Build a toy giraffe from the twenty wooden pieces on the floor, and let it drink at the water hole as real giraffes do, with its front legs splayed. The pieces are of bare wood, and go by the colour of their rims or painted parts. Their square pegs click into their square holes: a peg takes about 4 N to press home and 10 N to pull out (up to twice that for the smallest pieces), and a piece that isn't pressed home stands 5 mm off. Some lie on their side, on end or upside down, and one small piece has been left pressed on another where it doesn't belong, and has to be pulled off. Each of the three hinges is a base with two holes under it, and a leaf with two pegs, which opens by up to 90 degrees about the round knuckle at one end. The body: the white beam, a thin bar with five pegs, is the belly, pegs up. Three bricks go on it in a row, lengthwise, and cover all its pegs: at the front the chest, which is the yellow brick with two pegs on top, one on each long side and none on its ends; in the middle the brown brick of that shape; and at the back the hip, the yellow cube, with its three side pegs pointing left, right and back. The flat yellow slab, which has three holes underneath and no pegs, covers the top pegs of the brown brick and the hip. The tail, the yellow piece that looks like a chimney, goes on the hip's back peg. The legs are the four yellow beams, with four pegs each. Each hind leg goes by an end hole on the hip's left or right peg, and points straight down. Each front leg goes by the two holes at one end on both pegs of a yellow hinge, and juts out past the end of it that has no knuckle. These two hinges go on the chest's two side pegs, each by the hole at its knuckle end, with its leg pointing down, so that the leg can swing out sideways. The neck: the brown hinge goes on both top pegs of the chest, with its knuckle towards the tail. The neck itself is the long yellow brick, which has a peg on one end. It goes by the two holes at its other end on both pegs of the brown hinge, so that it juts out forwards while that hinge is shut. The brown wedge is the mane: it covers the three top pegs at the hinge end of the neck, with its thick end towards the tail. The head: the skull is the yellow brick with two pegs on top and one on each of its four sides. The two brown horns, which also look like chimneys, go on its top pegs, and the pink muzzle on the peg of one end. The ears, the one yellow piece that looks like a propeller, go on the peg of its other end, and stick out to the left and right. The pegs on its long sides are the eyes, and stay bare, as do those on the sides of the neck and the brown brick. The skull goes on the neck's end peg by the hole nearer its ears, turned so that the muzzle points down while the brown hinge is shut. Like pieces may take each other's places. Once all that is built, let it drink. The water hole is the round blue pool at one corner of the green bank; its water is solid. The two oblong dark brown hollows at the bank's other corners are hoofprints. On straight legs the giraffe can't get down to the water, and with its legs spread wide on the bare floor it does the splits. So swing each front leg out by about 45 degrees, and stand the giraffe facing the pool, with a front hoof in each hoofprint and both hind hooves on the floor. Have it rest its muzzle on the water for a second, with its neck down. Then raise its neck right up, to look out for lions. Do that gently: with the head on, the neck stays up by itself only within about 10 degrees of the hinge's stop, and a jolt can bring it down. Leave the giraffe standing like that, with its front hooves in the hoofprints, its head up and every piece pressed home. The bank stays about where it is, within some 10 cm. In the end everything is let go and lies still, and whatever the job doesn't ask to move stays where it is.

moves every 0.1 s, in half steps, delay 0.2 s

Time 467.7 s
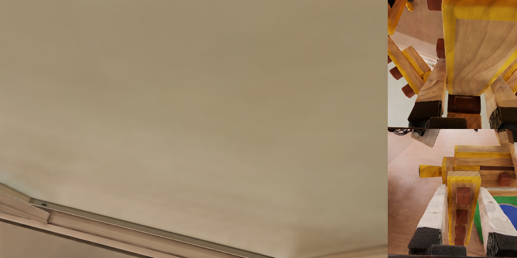C562 R496682358599513505504511401031 L509685339488595471599515507031

R503500493
R506502499
R506502501
R508502500
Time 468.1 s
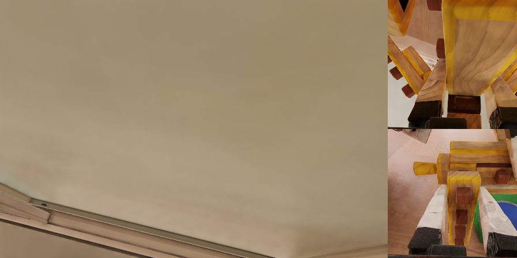C562 R496682357599516505504510401031 L509685339488595471599515507031

R506502499
R506502501
hold
hold
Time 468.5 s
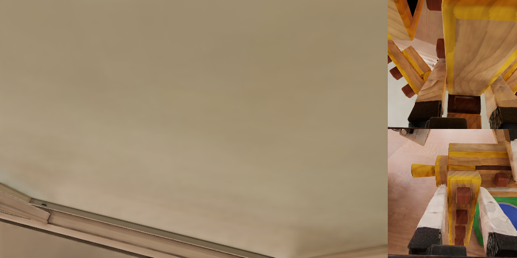C562 R497682357599516505504510401031 L509685339488595471599515507031

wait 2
R496502499
R491504498
R493504497
R498502498
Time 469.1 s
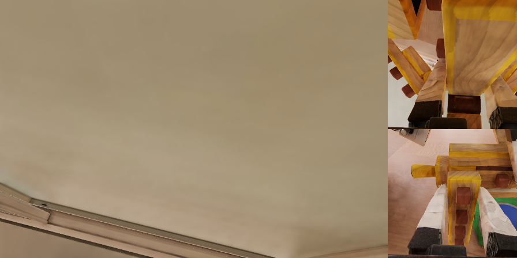C562 R498682357599515505504510401031 L509685339488595471599515507031

R502500500
hold
R502502500
hold
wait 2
